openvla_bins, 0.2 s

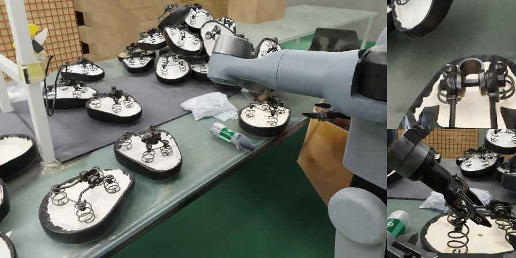R 443 -76 1122, -70 -13 71, 69 -37 62, 103. L 338 -109 1318, 38 22 90, 77 47 -44, 72. Camera 661, 1 -87 -49

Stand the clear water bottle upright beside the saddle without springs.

128 128 128 128 128 128 255 128 128 128 128 128 128 179
